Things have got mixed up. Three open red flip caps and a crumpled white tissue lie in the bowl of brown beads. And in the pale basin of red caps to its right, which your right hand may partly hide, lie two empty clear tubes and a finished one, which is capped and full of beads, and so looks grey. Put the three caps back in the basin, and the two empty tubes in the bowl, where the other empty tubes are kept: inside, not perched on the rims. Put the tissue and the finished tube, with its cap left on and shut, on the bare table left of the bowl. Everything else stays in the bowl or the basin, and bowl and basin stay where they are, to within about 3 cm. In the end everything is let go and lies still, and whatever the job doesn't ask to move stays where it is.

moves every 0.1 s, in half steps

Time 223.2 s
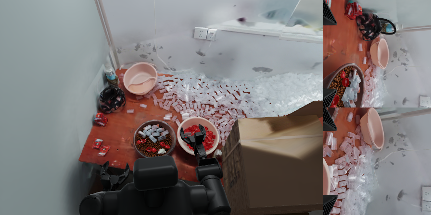C557 R537775397483524595598500518108e556770252 L428777341510524597599501490108e421727200

R463504496491492509494
R429508493483484516494
R393502492478478518484e511512549
R374506490474474519487e511514569
R368504489475468506481
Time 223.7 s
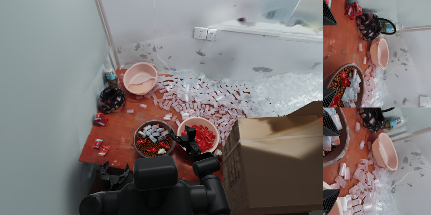C557 R514780393463540584593518533093e556772263 L428777341510524597599501490108e421727200

R370508488476468498486
R368504491479464488481
R368510489480458478487e490492648
R385504493487456467484e499476659
R407508497492454459489
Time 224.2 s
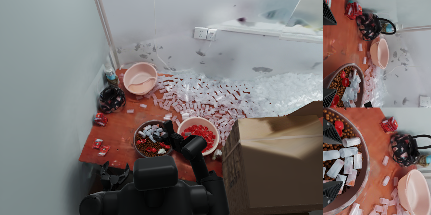C557 R485785389448562559581513557071e553772291 L428777341510524597599501490108e421727200

R421506496494454456488
R444508501496456454493
R458512504497452452492e524374662
R465510507500452454494
R470508505500452458493
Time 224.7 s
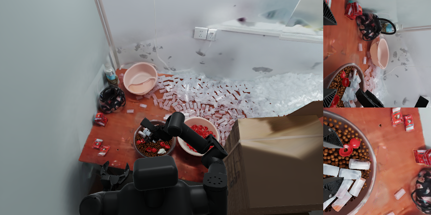C557 R468790384458586530546492588056e556744332 L428777341510524597599501490108e421727200

R472508501498452458500
R474506503498450460495e454342585
R476504502496448462500e442334566
R493504513498450460495
R493506511497450464500
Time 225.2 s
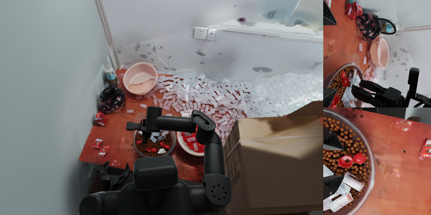C557 R460794381479597507498493600049e543710349 L428777341510524597599501490108e421727200

R495506509495456470500
R501506510496464474500
R501502508499480486500
R503500508502496496500
hold
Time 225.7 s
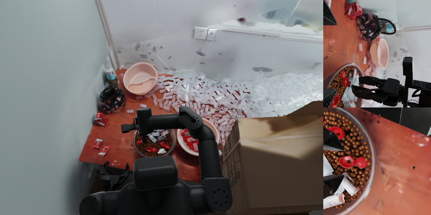C557 R460795382491600500477498597048e532699349 L428777341510524597599501490108e421727200

hold
hold
Re488470497
Re475444494
R503494510
R503496510
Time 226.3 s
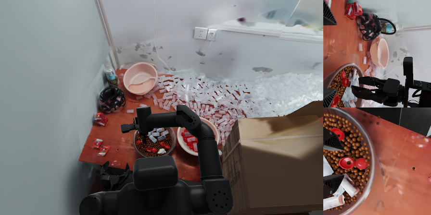C557 R460794382491600500478498597048e530693349 L428777341510524597599501490108e421727200

R499500506
hold
R498498504
R500498504
hold
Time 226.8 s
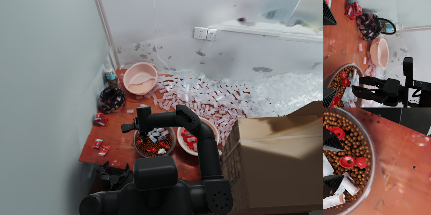C557 R460794382491600500478498597048e530692349 L428777341510524597599501490108e421727200

hold
hold
hold
hold
R500514496495510509500
R499528492488522517500
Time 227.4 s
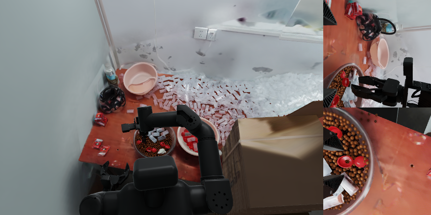C557 R459796382487599499482499598048e531694349 L428777341510524597599501490108e421727200

R503544490486526517495
R499550490486524517495
R497548488489514511500e522560500
R497540494494506505500e508550497
R499530490496502500460
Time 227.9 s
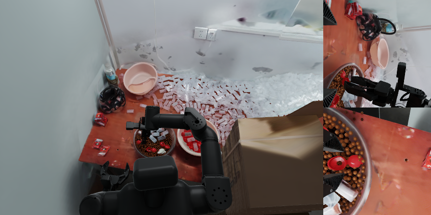C557 R458803382476597495495504600038e537704350 L428777341510524597599501490108e421727200

R505526489498500498460
R508524479496500498469e500522498
R508522475494500499488
R510522475494500497500
R512520481496500496500
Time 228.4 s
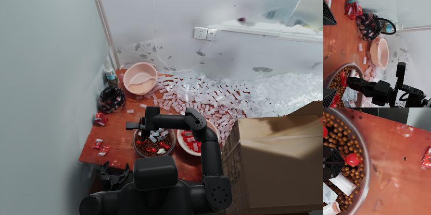C557 R457803382475597496495503600000e538706350 L428777341510524597599501490108e421727200

R512518483496500496500
R512518483494500497500
R513518485494500497500
R511518487
R511518487
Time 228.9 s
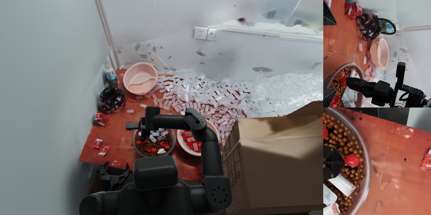C557 R457803382475597495495504600000e538706350 L428777341510524597599501490108e421727200

R511518487
R511518487498500496540
R511518487498500496540
R513518489498500496537
R516518498500502496520
R518518502500502496509
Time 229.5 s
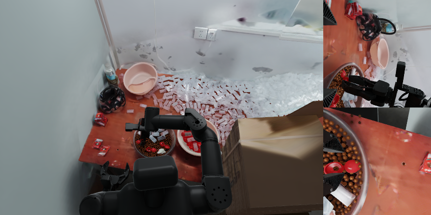C557 R456804379475597493494506600042e537706350 L428777341510524597599501490108e421727200

R518516504
R519516506
R519516506
R519516506
R521492506502512496500
R521468506500520496500
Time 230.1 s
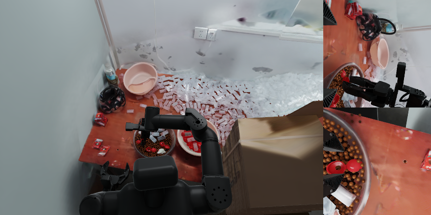C557 R458802380476597495499505600044e538707350 L428777341510524597599501490108e421727200

R518466502498538498500
R508470501500552502500
R507482489494556505500
R507488489493556507500
R507492491493552507500
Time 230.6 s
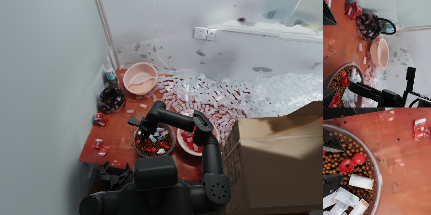C557 R461796380475597506543506590044e542715348 L428777341510524597599501490108e421727200

R507494493493546507500e536516497
R506500495496526504500e528492501
R515504507502506498500
R504502500
hold
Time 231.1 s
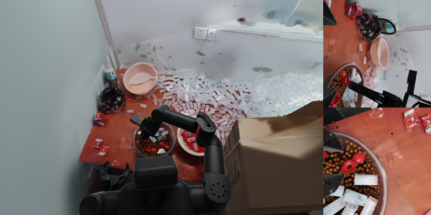C557 R461795379474596507557510582044e545717348 L428777341510524597599501490108e421727200

R504500502
R504500502
hold
hold
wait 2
R494518505506504499500
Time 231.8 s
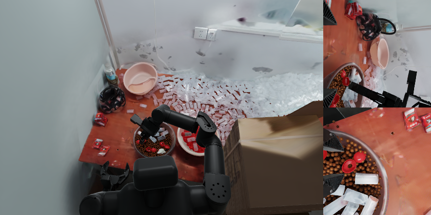C557 R462796380474596509557508581044e545717348 L428777341510524597599501490108e421727200

R489536509510508499500
R488546499506506499500
R486546497504502502500
R486538499
R487534495
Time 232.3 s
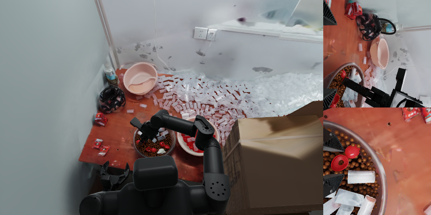C557 R460805382474595515560504580044e544722346 L428777341510524597599501490108e421727200

R490520497498502500460
R493510495498502500460
R496502496500500500467e498492502
R498502498500500500470e498492502
R500502498500500500470
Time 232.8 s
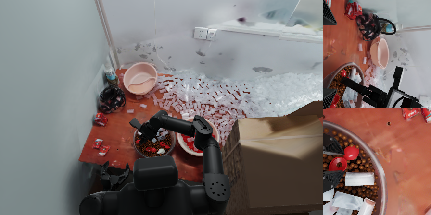C557 R459807381474596514561504579031e543722347 L428777341510524597599501490108e421727200

R498502498500500500470
hold
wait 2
R512474495502490496490
R523444490501480492490
R552420499505464487490
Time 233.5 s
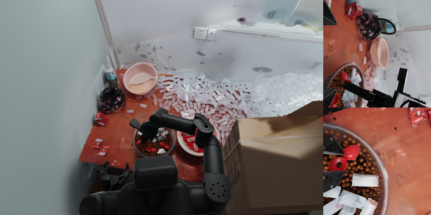C557 R463801379477597511551502586031e545717348 L428777341510524597599501490108e421727200

R577412507507452485490
R602434516506446483490e559398508
R613458521506444483490e570392499
R633484523504442480490
R641496523502440480490
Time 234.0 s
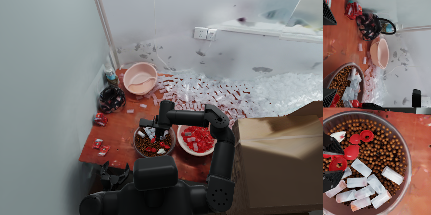C557 R487791382485599505505496600031e560696348 L428777341510524597599501490108e421727200

R645504520500440482490e585422470
R644508518498444482490
R639508521496446484490
R634508519495448486490
R635508521495448486490
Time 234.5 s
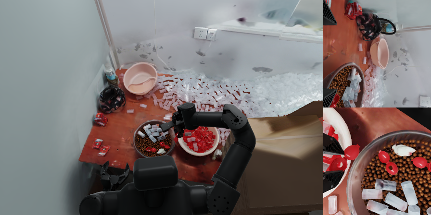C557 R520793387498600497452502587031e578685340 L428777341510524597599501490108e421727200

R633508521493448489490
R629512522491448491490
R627516522489448491490
R616528519487448491490
R608538516487448491490
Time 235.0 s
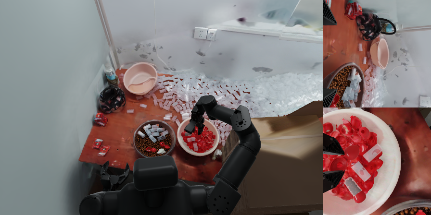C557 R548796391508599491418512555031e584687337 L428777341510524597599501490108e421727200

R579554510485450493490
R557564505485454495490
R528562499492472497490
R508552497496492498490
R498528498498498500515
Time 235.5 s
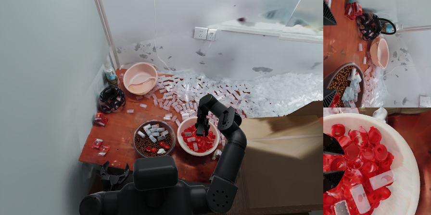C557 R561811392516598486405519525032e574700344 L428777341510524597599501490108e421727200

R498508498498498500515
R498498500500498500513
R496498502500500500506
R496498502
hold
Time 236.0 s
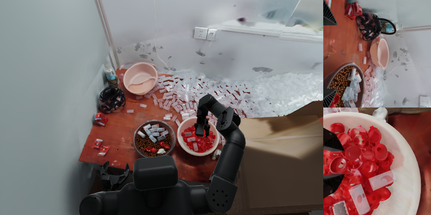C557 R561812392516598485405520525046e573701344 L428777341510524597599501490108e421727200

hold
hold
R487474493500492504500
R479448486503484508500
R462456456506468516500
R444478421506456522500
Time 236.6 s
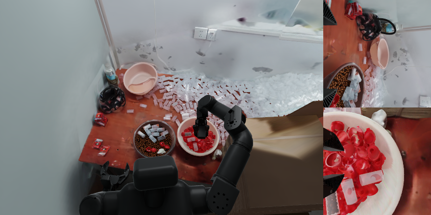C557 R555806385512599490401512507046e579694340 L428777341510524597599501490108e421727200

R446494415504462518496
R455496432506470516500
R476498464505484510500
R493498491
R501498506
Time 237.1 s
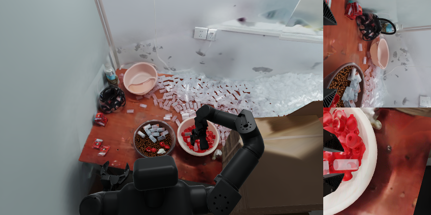C557 R548805373505600493401504489042e588691334 L428777341510524597599501490108e421727200

R500498504
R500498504
R500498504
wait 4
R502528498
R506558495
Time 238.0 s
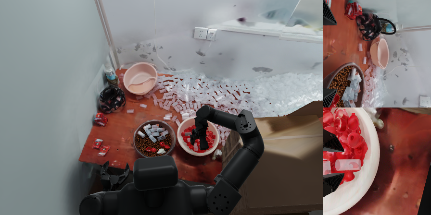C557 R548808374504600495401504490042e588692334 L428777341510524597599501490108e421727200

R505568487
R505562485
R503536490498500498460
R501516492498500498460
R500504498498500500470
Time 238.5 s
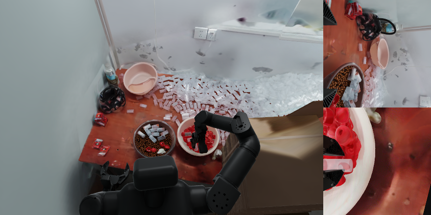C557 R549818373505600494401504490027e587697336 L428777341510524597599501490108e421727200

R500504498500500500475
R500504498500500500475
R500502498500500500475
hold
hold
R492472501500508500490
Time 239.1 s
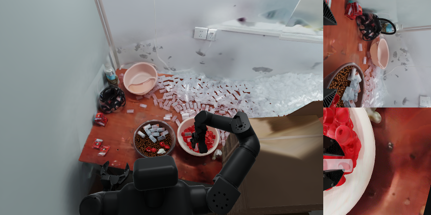C557 R549817372505600494400504492026e587696336 L428777341510524597599501490108e421727200

R482440504500518500490
R447420513504534502490
R417416518506546503490
R393432512505548506490
R383450513502548504490
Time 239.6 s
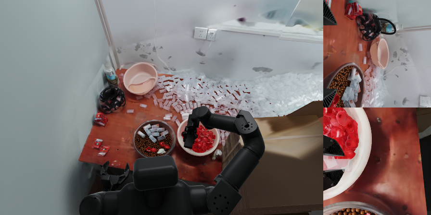C557 R531801375501600495405502530026e587690335 L428777341510524597599501490108e421727200

R374470506500546504490
R370478507502546504490
R371488500500546502490
R369492501500544504490
R365496501498544504490
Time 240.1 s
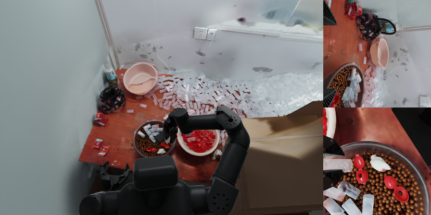C557 R502797378496600497425499566026e573690343 L428777341510524597599501490108e421727200

R366498503498546504490
R366502505498550504490
R368506503497552506490
R388514501497552506490
R409524497495550507490
